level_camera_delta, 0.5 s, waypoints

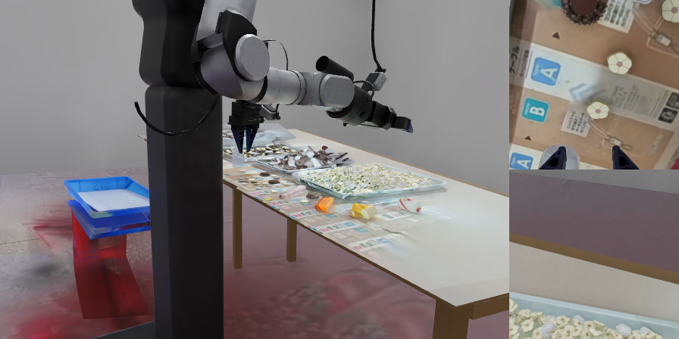R 356 143 1156, 73 28 63, 65 2 -76, 103. L -28 232 1324, 0 100 0, -68 0 -73, 29. Camera 299, 0 22 98, 100 0 0

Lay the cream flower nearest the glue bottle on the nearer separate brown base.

L496521498500502501499
